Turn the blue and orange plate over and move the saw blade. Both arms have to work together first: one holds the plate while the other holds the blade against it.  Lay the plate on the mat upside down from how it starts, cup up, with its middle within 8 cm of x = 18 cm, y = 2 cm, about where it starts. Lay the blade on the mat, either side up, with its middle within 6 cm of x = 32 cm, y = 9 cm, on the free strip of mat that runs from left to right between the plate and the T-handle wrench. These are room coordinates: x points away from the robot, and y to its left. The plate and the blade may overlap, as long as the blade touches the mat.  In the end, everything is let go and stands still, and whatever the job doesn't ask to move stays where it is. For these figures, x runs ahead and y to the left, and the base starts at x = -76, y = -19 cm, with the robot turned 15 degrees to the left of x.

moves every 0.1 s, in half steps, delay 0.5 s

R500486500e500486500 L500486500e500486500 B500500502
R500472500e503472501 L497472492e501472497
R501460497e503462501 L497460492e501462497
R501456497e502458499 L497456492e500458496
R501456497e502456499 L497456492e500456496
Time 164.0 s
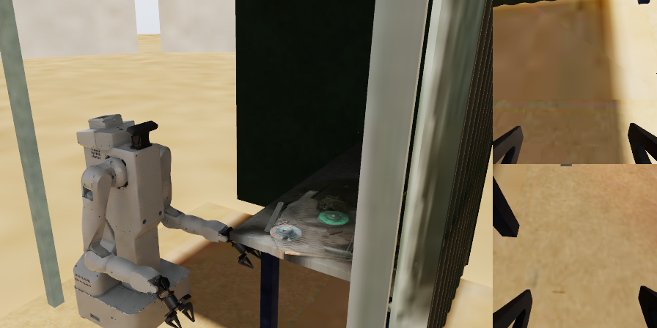C520 R435842650561565454449487415089e313804737 L517836768571561465448513416089e384804841 E500520

R499456498e503454501 L496456491e500454496
R499456498e501454502 L496456491e500454496
R499456498e503454501 L497456492e500454496
R501456497e503454501 L497456492e501454497
R501456497e503454501 L497456492e501454497
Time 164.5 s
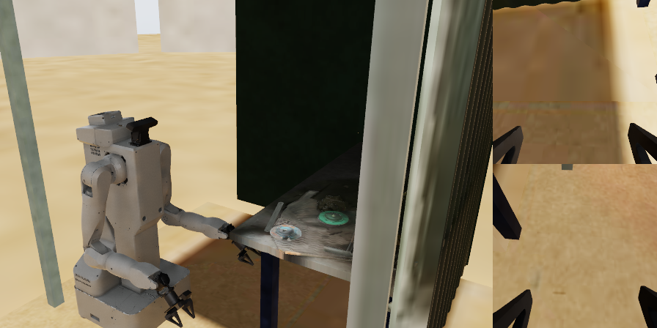C520 R435835650561565454449487415089e313799737 L517829768571561465448513416089e384799841 E500520

R499456498e502454499 L497456492e501454497
R499456498e500454500 L497456492e500454496
R499456498e500454500 L497456492e500456496
R499454498e502454499 L500456496e501456497
R499456498e501454502 L500456496e501454497
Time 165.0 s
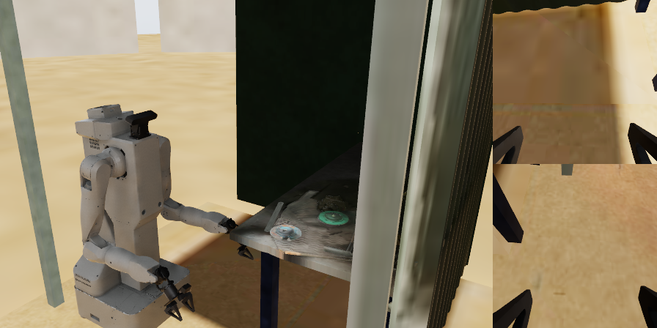C520 R435826650561565454449487415089e313790737 L517820768571561465448513416089e384790841 E500520

R499456498e503454501 L500456496e501454497
R499456498e502454499 L498454494e499454498
R501454497e502454499 L497456495e499454498
R501456497e502454499 L498456497e499454498
R499456498e502454499 L500456496e501454497
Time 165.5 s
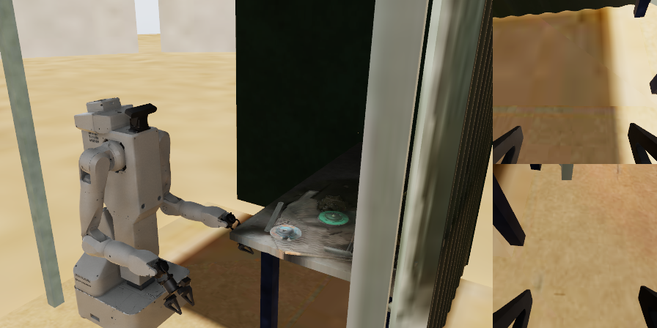C520 R435817650561565454449487415089e313781737 L517812768571561465448513416089e384781841 E500520

R499456498e500454500 L498454494e501454497
R499456498e501454502 L498454494e501454497
R499456498e503456501 L498456494e499456498
R499456498e503456501 L500456496e501456497
R499456498e502454499 L500456496e499454498
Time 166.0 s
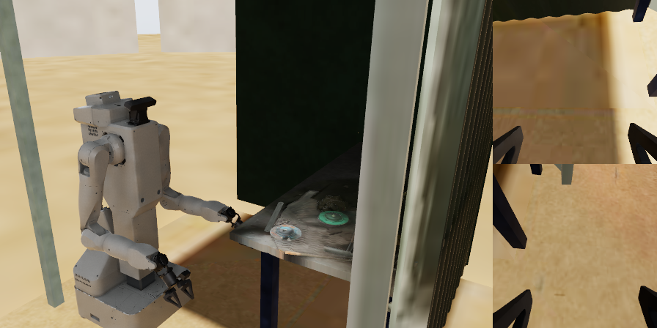C520 R435809650561565454449487415089e313773737 L517803768571561465448513416089e384773841 E500520

R501454497e502454499 L497456495e499454498
R501454497e502454499 L497454495e499454498
R499456498e502454499 L500454496e501454497
R499456498e500454500 L500456496e501454497
R499456498e500454500 L500456496e501454497
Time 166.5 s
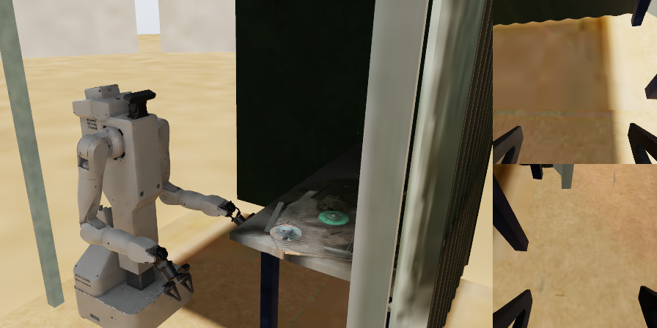C520 R435800650561565454449487415089e313764737 L517794768571561465448513416089e384764841 E500520

R499456498e503454501 L498454494e501454497
R499456498e501454502 L498454494e501454497
R499456498e503454501 L499454498e499454498
R501454497e502454499 L499456498e499454498
R499454498e502454499 L498456497e499454498
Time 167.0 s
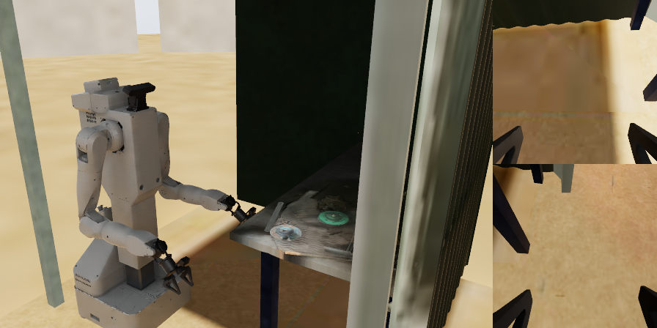C520 R435791650561565454449487415089e313755737 L517785768571561465448513416089e384755841 E500520

R499454498e500454500 L500454496e500454500
R499456498e500456500 L501454497e502456499
R502456499e502456499 L501454497e499456498
R500456500e502454499 L498456497e499454498
R500454500e500454500 L498456497e499454498
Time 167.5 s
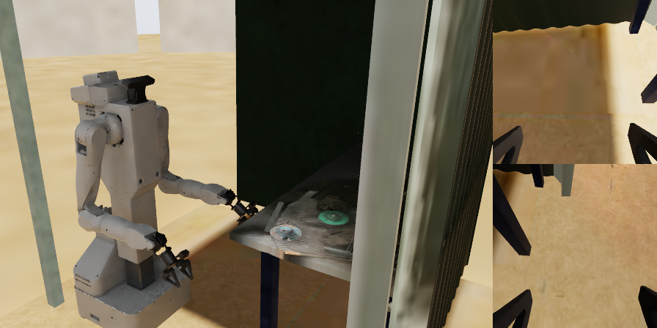C520 R435782650561565454449487415089e313746737 L517777768571561465448513416089e384746841 E500520

R499454498e500454500 L499454498e500454500
R499454498e500454500 L499456498e500454500
R500456500e500454500 L499456498e500454500
R500456500e502454499 L500454496e499454498
R500454500e503454501 L500454496e501454497
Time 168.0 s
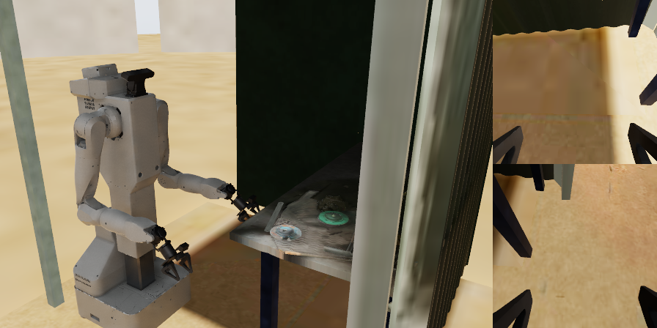C520 R435774650561565454449487415089e313738737 L517768768571561465448513416089e384738841 E500520

R499454498e503454501 L498454497e499454498
R501454497e502454499 L499456498e499454498
R500456500e502454499 L499456498e500454500
R500454500e500454500 L500454496e500454500
R500454500e500454500 L501454497e499454498
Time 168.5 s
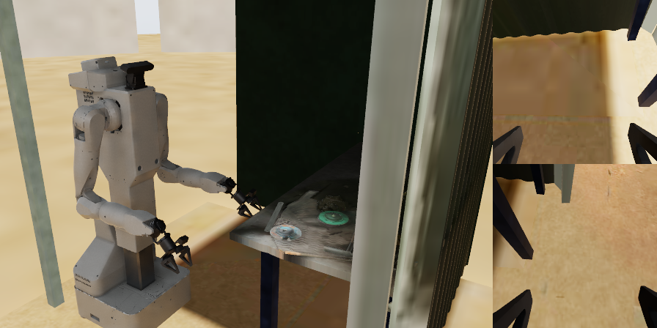C520 R435765650561565454449487415089e313729737 L517759768571561465448513416089e384729841 E500520

R502454499e502454499 L499454498e499454498
R499456498e500454500 L498456497e499454498
R499454498e500454500 L498456497e500454500
R500454500e500454500 L501456497e500454500
R500454500e500456500 L501454497e501456497
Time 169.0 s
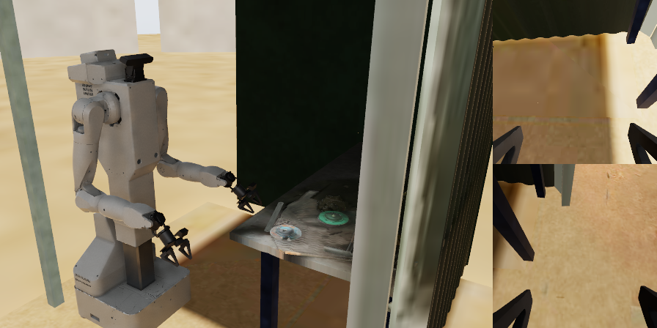C520 R435756650561565454449487415089e313720737 L517750768571561465448513416089e384720841 E500520

R500454500e500456500 L499456498e499456498
R500456500e500454500 L498456497e499454498
R500468500e500466500 L498468497e500466500
R499480498e500480500 L498480497e500480500
R499492498e500492500 L499492498e499492498
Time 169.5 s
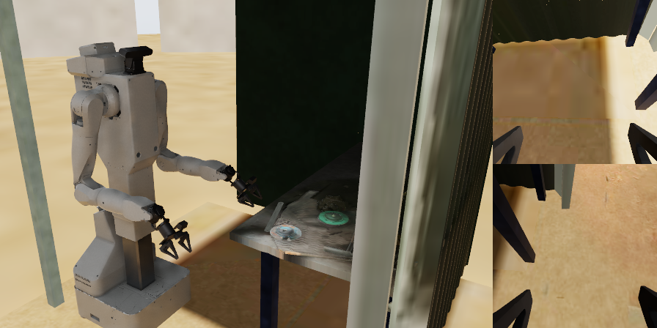C520 R435747650561565454449487415089e313712737 L517742768571561465448513416089e384712841 E500520

Re501494502 L501496497e501494497
Re500496500 Le501496497
Re500496500 Le500496500
hold
hold
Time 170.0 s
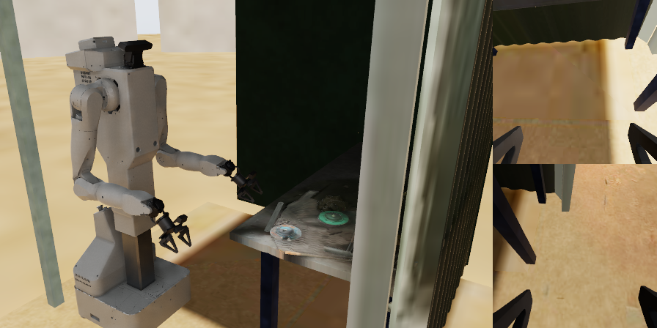C520 R435742650561564454449487415089e313705737 L517736768572561465448513416089e384705841 E500520

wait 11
R500482500e500482500 L500484500e500482500
R500468500e500468500 L500468500e500468500
R500456500e500458500 L500456500e500458500
R500454500e500456500 L500452500e500456500
R500452500e500454500 L500452500e500454500
R500454500e500454500 L499452498e500454500
R500454500e500454500 L499452498e500454500
R502454499e500454500 L500452500e500454500
R502454499e500454500 L500452500e500454500
R500454500e500454500 L500452500e500454500
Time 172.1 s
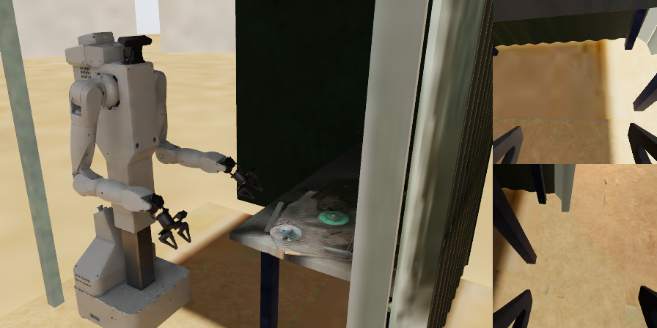C520 R435735650561565454449487415089e313699737 L517730768571561465448513416089e384699841 E500520

R500454500e500454500 L500452500e500454500
R500454500e500454500 L500452500e500454500
R500454500e500454500 L500452500e500454500
R500456500e500454500 L499452498e500454500
R500454500e500454500 L499452498e500454500
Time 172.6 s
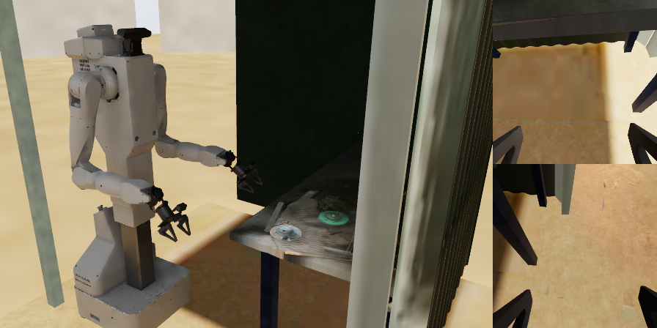C520 R435727650561565454449487415089e313690737 L517721768571561465448513416089e384690841 E500520

R500454500e500454500 L500454500e500454500
R500454500e500454500 L500454500e500456500
R500456500e500456500 L500454500e500456500
R500456500e500454500 L500454500e500454500
R500454500e500454500 L500454500e500454500
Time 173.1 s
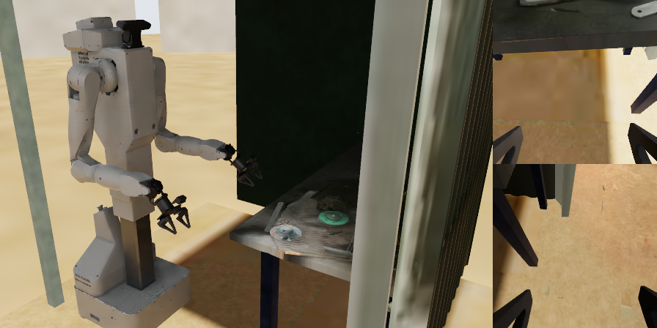C520 R435718650561565454449487415089e313681737 L517712768571561465448513416089e384681841 E500520

R500454500e500454500 L500454500e500454500
R501454502e500454500 L500454500e500454500
R500454500e500454500 L500454500e500454500
R500454500e500454500 L500454500e500454500
R501454502e500454500 L500454500e500454500
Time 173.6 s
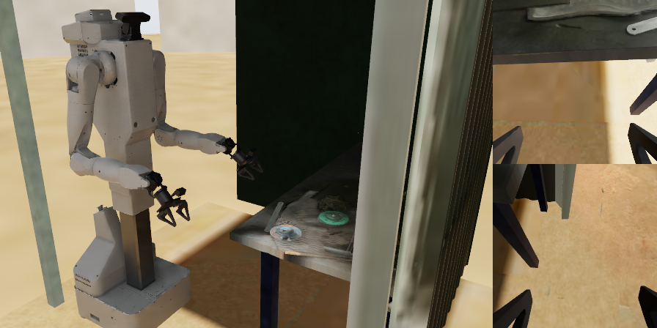C520 R435709650561565454449487415089e313673737 L517703768571561465448513416089e384673841 E500520

R500454500e500454500 L500454500e500454500
R500456500e500458500 L500456500e500456500
R500470500e500472500 L500470500e500472500
R500484500e500484500 L500484500e500484500
R500496500e500494500 L500494500e500494500
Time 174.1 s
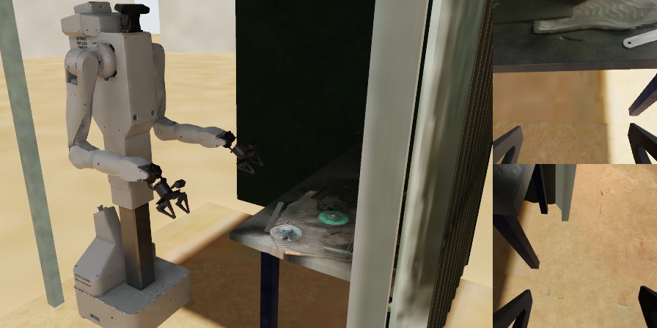C520 R435700650561565454449487415089e313664737 L517695768571561465448513416089e384664841 E500520

Re500496500 Le500496500
Re500496500 Le500496500
hold
hold
hold
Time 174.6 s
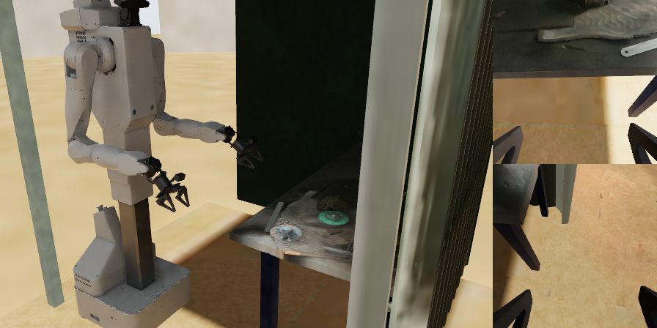C520 R435694650561564454449487415089e313659737 L517689768571561465448513416089e384659841 E500525

hold
R500496500
R501496502
R500496500
R500496500
R500496500
R500496500
R500496500
hold
hold
R500496500 E500680
E500680
E500637
R502496499 E500562
E500513
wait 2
B505500499
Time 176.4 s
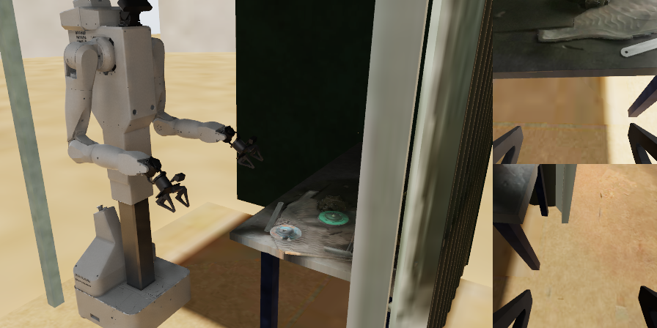C520 R435695650561565454449487415089e313659737 L517689768571561465448513416089e384659841 E500546

B510500497
B515499495
B518499494
B520499494
B520499494
B520498493
B520498493
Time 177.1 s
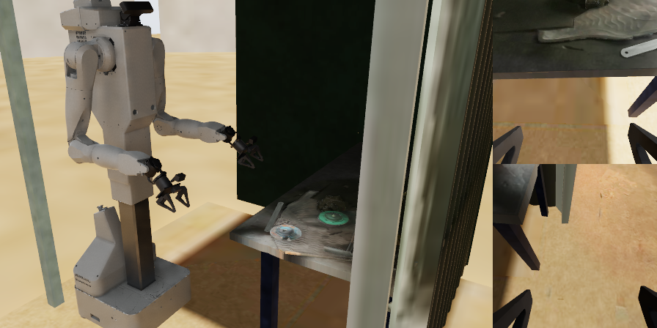C520 R436695649561565454449487415089e314659736 L518689767571561465448513416089e385659840 E500556

B520498493
B520498494
B520498494
B520498494
B520498493
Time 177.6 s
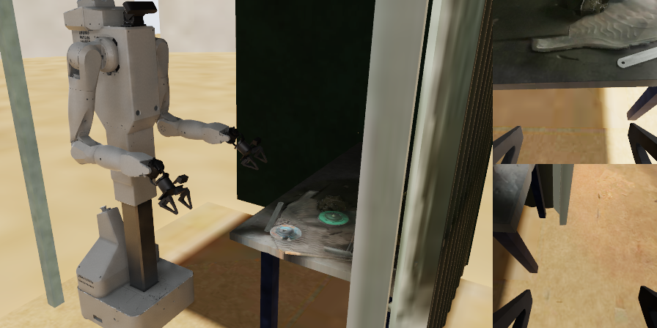C520 R439695644560565453448487416089e318659734 L523689761571561464446513417089e391659836 E500556

B520498493
B520498493
B520498494
B520498494
B520498494
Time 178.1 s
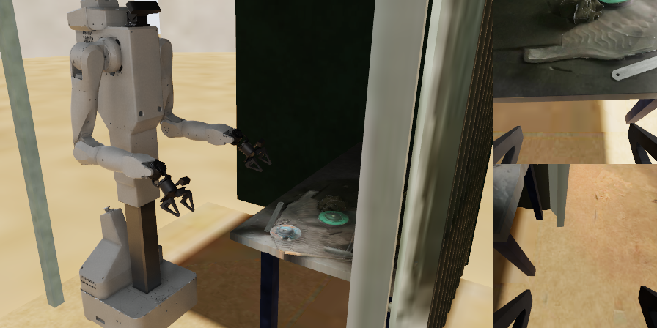C520 R441695639559565452446487417089e322659730 L527689754570561463445513417089e397659831 E500556

B520498493
B520498493
B520498493
B520498494
B520498494
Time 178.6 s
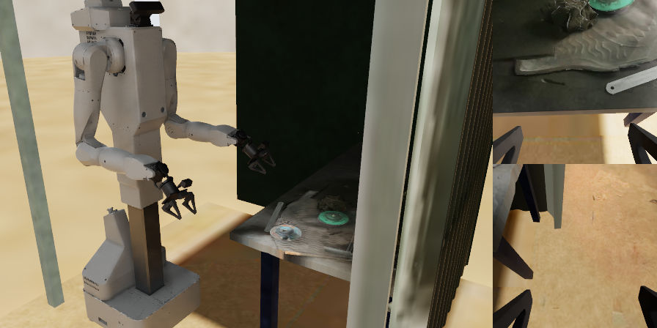C520 R444695633558565451445487418089e326659727 L532689747569561462444513418089e403659827 E500556

B520498494
B520498493
B520498493
B520498493
B520498494
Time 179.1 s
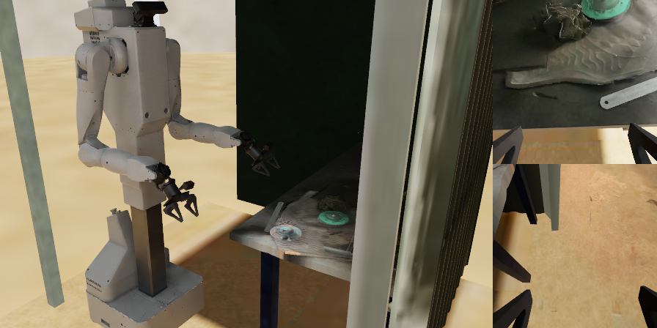C520 R446695628557565450443487419089e330659724 L536689740569561460442513419089e409659822 E500556

B520498494
B520498494
B520498494
B520498493
B520498493
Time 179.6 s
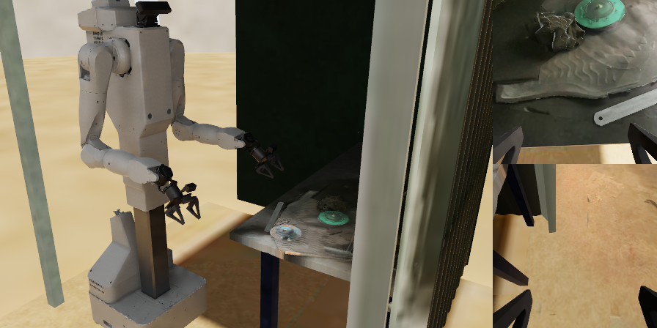C520 R449695623557565449442487420089e334659720 L541689733568561459441513420089e414659817 E500556

B520498493
B520498494
B520498494
B520498494
B520498493
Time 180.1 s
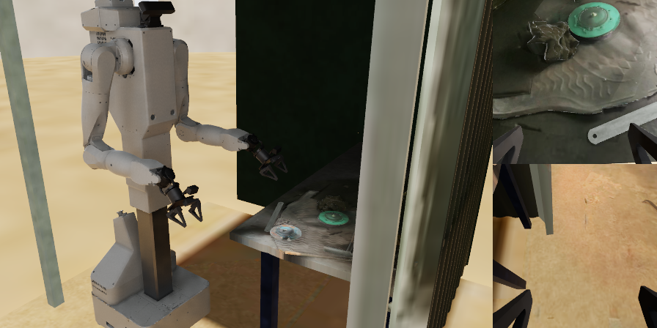C520 R451695617556565448440487421089e338659716 L545689726567561458439513421089e420659812 E500556

B520498493
B520498493
B520498494
B520499494
B520499494
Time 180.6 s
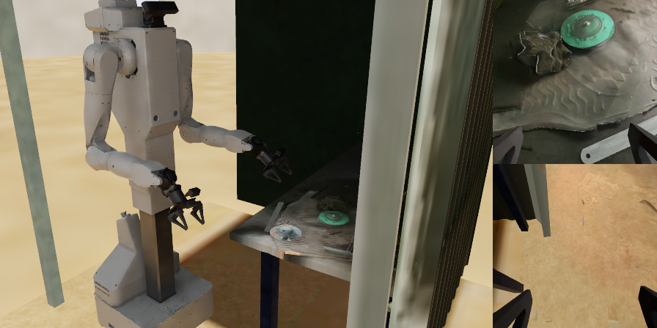C520 R453695612555565447439487422089e342659713 L549689719567561457438513422089e425659807 E500556

B520498493
B520498493
B520498493
B520498494
B520498494
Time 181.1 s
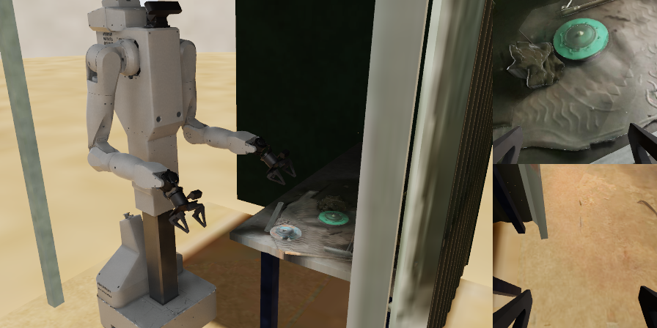C520 R455695606554565446438487423089e346659709 L553689712566561456437513424089e431659802 E500556

B520498493
B520498493
B520498493
B520498494
B520498494
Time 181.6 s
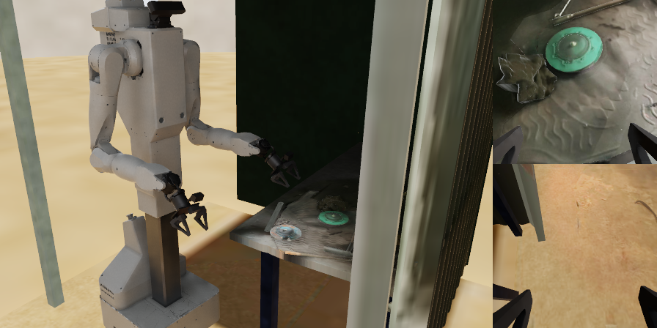C520 R457695600553565445436487424089e350659706 L556689704565561455435513425089e436659797 E500556

B520498494
B520499494
B520499493
B520499493
B521498493
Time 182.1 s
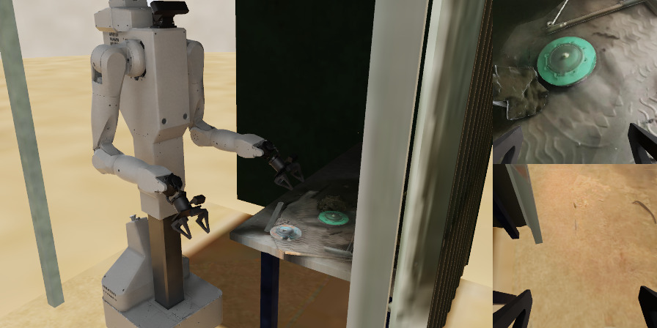C520 R459695595552565444435487425089e353659702 L560689697564561453434513426089e441659792 E500556

B521498494
B521498494
B520498494
B520498493
B520498493
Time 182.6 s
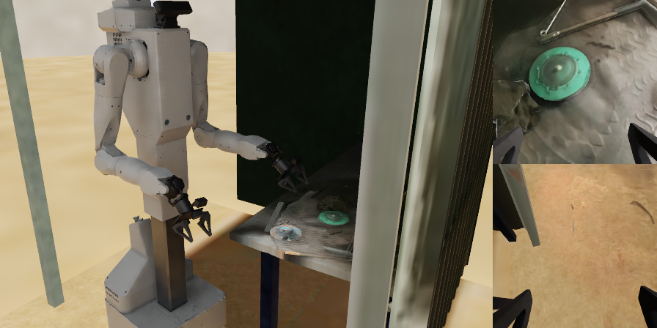C520 R461695589551565443434487426089e357659698 L564689689563561452433513427089e447659786 E500556

B520498493
B520498494
B520498494
B520498494
B520498494
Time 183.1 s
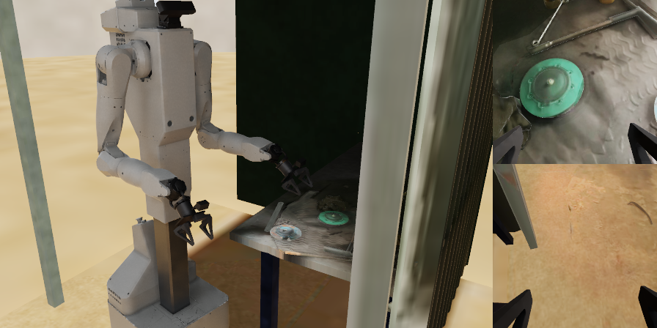C520 R462695583550565442433487427089e361659694 L567689682563561451432513428089e452659781 E500556

B520499493
B520499493
B520499493
B520498493
B520498494
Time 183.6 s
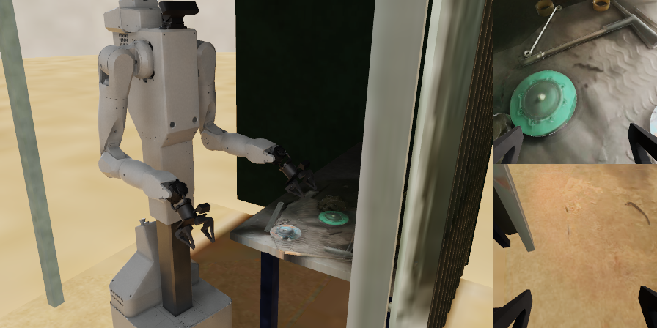C520 R464695578549565442431487428089e364659690 L570689674562561450430513429089e457659775 E500556

B520498494
B520498494
B521498493
B521498493
B521498493
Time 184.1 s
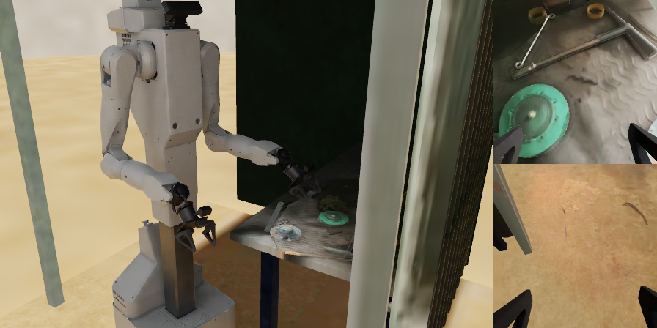C520 R465695572548565441430487430089e368659686 L573689667561561449429513431089e462659770 E500556

B520498494
B520499494
B520499494
B520499494
B520498493
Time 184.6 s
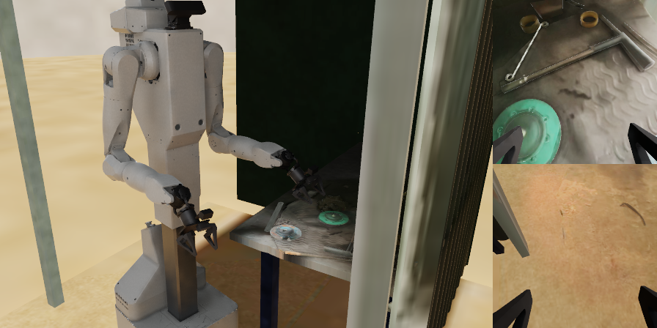C520 R467695566547565440429487431089e371659682 L576689659560561448428513432089e466659764 E500556

B520498493
B520498493
B515499495
B510499498
B506499499
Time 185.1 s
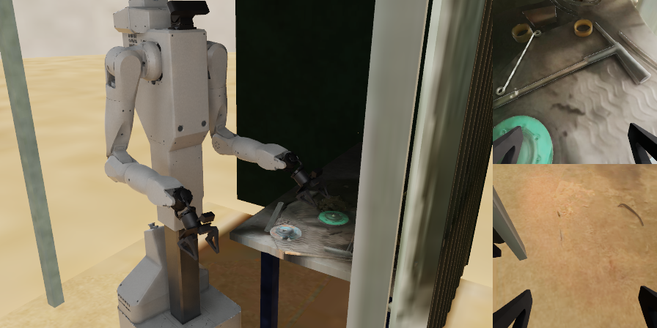C520 R468695560546565439428487432089e374659678 L579689652559561447427513433089e471659758 E500556

hold
hold
hold
hold
R505496528511498491500 L486498517511508499495
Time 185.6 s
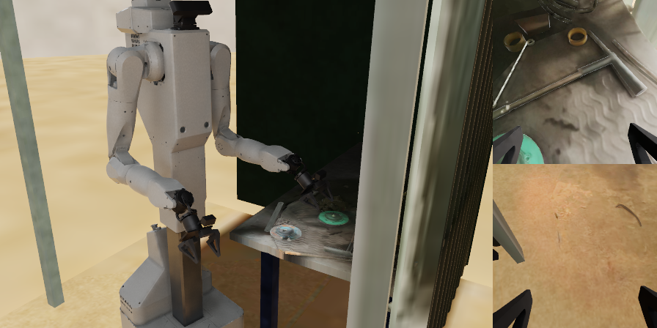C520 R469695556545565439427487433089e377659675 L581689646559561446426513434089e475659755 E500556

R510494556523496480500 L470498532521516497495
R515494584535494472489 L456498552531526495488
R520502609543492468489 L451504566539530494491
R523502614544494467487 L450502573542530494487
R522502613544494467493 L449498572542532494492
R523500612544496467489e490490558 L443498573544534495487
R523500609544496470493e484490549 L439502569542532497491e400512488
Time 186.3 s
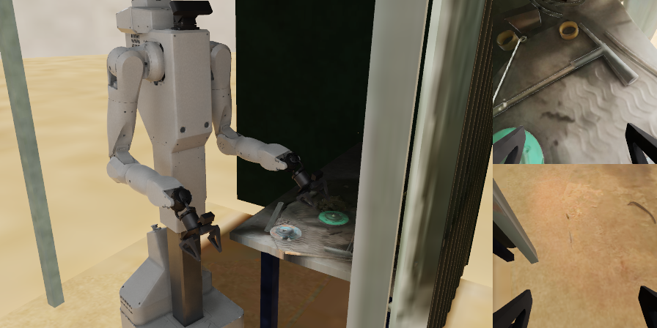C520 R471693563555566448428505431084e377659679 L574689648553566447420520444080e478658762 E500556

R520504609545494472490 L419512570546530502487e388516480
R520504606545496472493 L396516579556538506492e420502513
R530504610549498471489 L387520595563542506487e452490541
R536506615552498473493e488486542 L388522604566542506491e482480561
R537510611551500478500e460490516 L386524605564540508495e503474568
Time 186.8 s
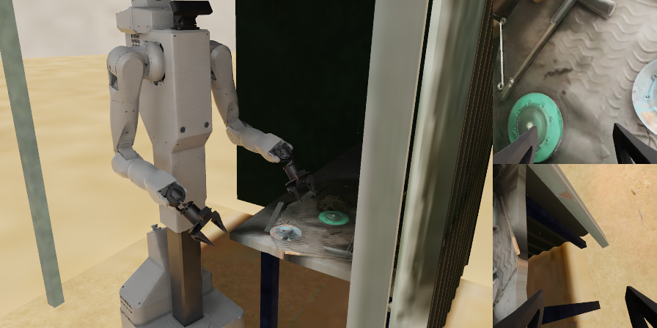C520 R479693592577560478442553439064e378658694 L567689664547578459412539473058e484653779 E500556

R528516606551498480500 L390526598560536509500e519472567
R513522577542500488500 L406526573545526512500e511480543
R515522563534500495500e479494503 L436522548529514512500
R520510551524498497500e483496499 L466516521515504510500
R513504534517500499500 L479510509509500508500e457508476
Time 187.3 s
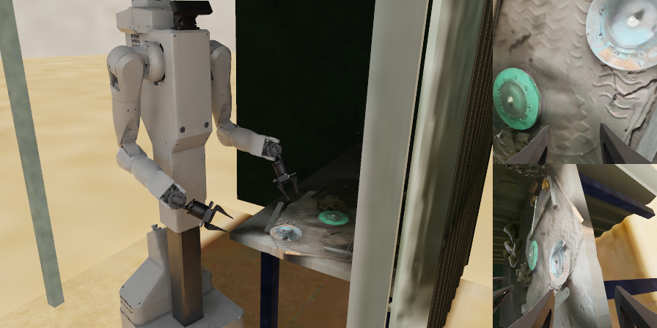C520 R489692619591542503461586467050e378656705 L546694676534591478408537509041e474654781 E500556

R499506507507502501500 L492504503e454510477
R500498503e491498495 L491502498e465506483
R503496505e489498491 L484502497
R500496503 L493502502
R494500495
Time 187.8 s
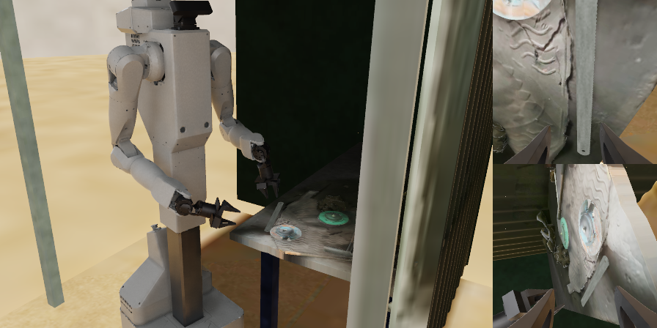C520 R492697633593535514466594492050e372655706 L530700687523597498407523530041e475652788 E500556

R497498497 L502498504
hold
hold
hold
hold
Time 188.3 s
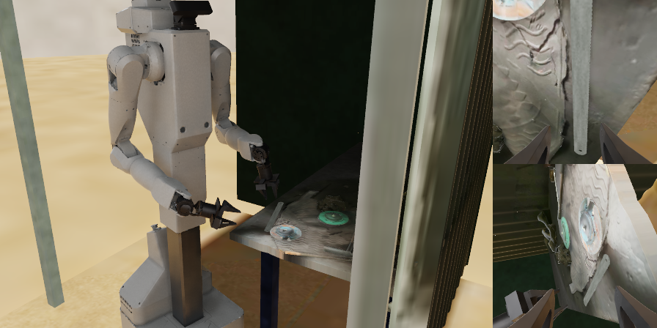C520 R492697634593533514468594494050e372655706 L529700686522597498407522529041e471653785 E500556

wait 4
L508528506501500514500
L515558513501502527500
Re466500469 L523576517502500528500e474512454
Re455500457 L521572510502500523500e467514446
R493500496 L498564493500498516500
R492502488 L488554490499500510500
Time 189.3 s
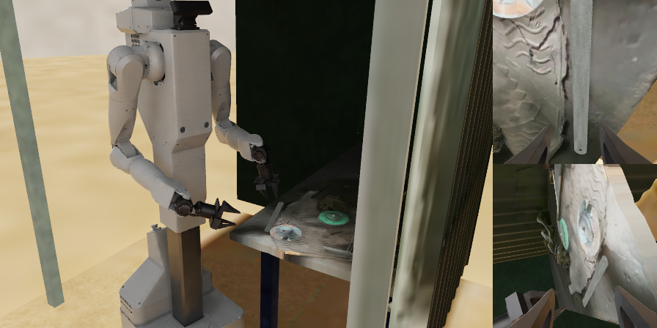C520 R492697634593533514467594494050e370655705 L528702687518598498406518530041e470654784 E500556

R506494502e463498458 L495534493
R512492513e452496446 L500522497
L503514497e478502479
R484506476496504505500 L502510494e477502478
R502496501e459494449 L499508492
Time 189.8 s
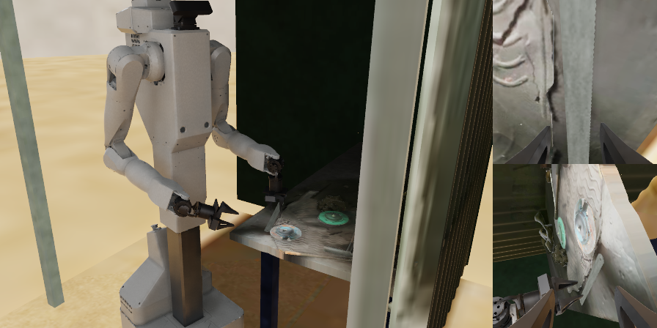C520 R490699632593535513466594493050e365655700 L533719690501600500405501530041e467656777 E500556

R512492520e453492441 L500508494
R499498504 L503508497500500497460
R485502474 L504508498500500497460
R501496498 L504508498500500497473
R509496521 L503508500501500498476
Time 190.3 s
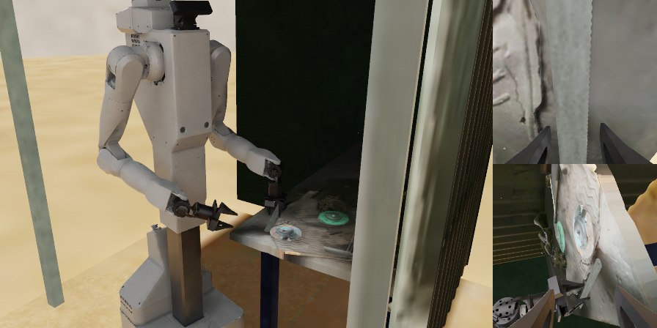C520 R492698633593534513467594495050e360655694 L533723691500600500404500529041e464656774 E500556

R504498511 L501508498501500498476
R497498497 L502508501501500498476
R497498497 L502484501
L501460498
Re480494468 L508430497496502486490
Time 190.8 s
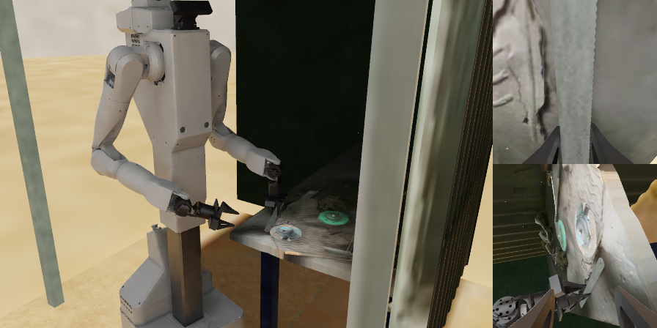C520 R492697635593533515467594494050e356655689 L533723691500600500404500530025e464656774 E500556

Re477492459 L520412496491506471490e475490526
R495500496 L536412501490510468490e481488528
R496496489 L543420505492512472490
R523506509 L564428502494514474490
R547520522e520504470 L584428500494514474490
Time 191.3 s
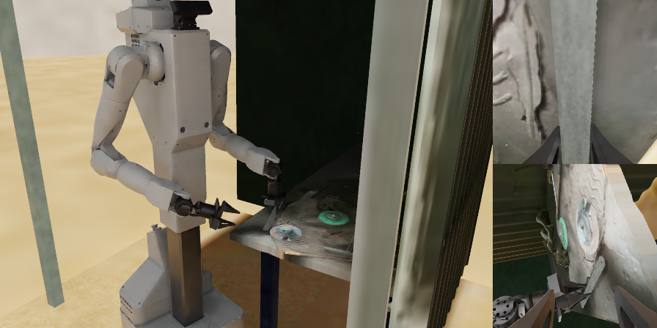C520 R493697635594533513468595496050e355655687 L532717689502600499405502531025e464656775 E500556

R568532519e546510468 L584442503497512479490
R579536512 L577452500497512485490
R578538504 L559466495498510490490
R581534516 L548476496499508492490
R565524516 L527486496500504494490
